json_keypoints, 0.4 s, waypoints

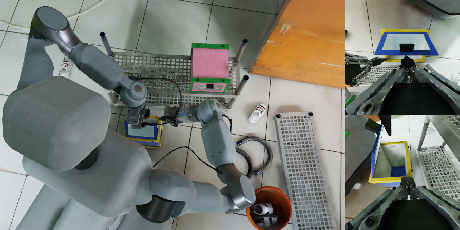R 311 -20 196, -25 67 -70, 93 36 1, 0. L 253 41 264, -5 -2 -100, -38 93 0, 0. Camera 1 -248 1521, 26 13 -96, 46 -89 0
{"right": {"points": [341.1, -99.7, 280.6, 301.9, -23.3, 196.2, 320.6, -16.2, 196.3]}, "left": {"points": [258.7, 44.2, 383.7, 248.9, 50.8, 263.9, 256.4, 32.2, 263.9]}}

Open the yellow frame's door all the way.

{"right": {"points": [340.9, -102.0, 276.5, 301.8, -26.3, 191.5, 320.5, -19.2, 191.5]}, "left": {"points": [234.8, 34.3, 395.2, 214.1, 36.0, 276.6, 221.6, 17.3, 276.7]}}
